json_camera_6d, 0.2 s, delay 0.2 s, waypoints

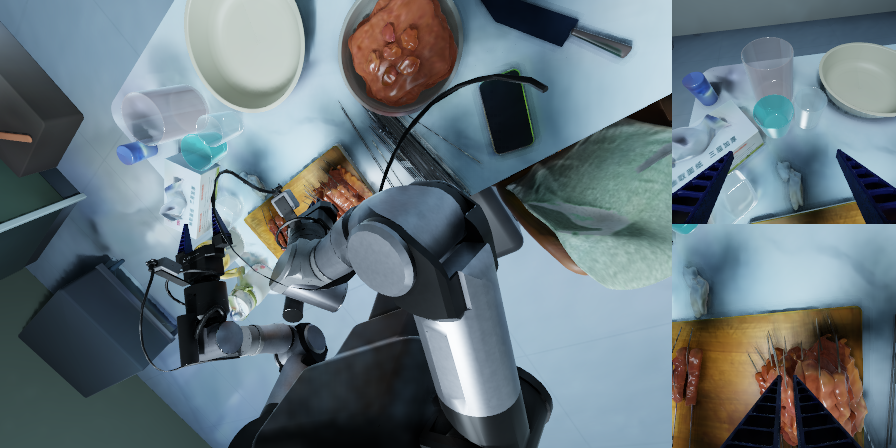R -50 -53 789, -6 -58 82, 80 -52 -31, 14. L -323 -10 771, -25 -93 26, 82 -34 -46, 103. Camera 787, -32 45 -84
{"right": {"position": [-0.050, -0.053, 0.789], "rotation": [-0.602, -0.633, -0.487, 0.796, -0.519, -0.311], "gripper": 0.014}, "left": {"position": [-0.323, -0.010, 0.771], "rotation": [-0.520, -0.098, -0.849, 0.818, -0.342, -0.462], "gripper": 0.103}}

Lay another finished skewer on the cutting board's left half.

{"right": {"position": [-0.025, -0.065, 0.780], "rotation": [-0.620, -0.620, -0.482, 0.783, -0.527, -0.330], "gripper": 0.014}, "left": {"position": [-0.323, -0.010, 0.771], "rotation": [-0.520, -0.098, -0.849, 0.818, -0.342, -0.462], "gripper": 0.103}}
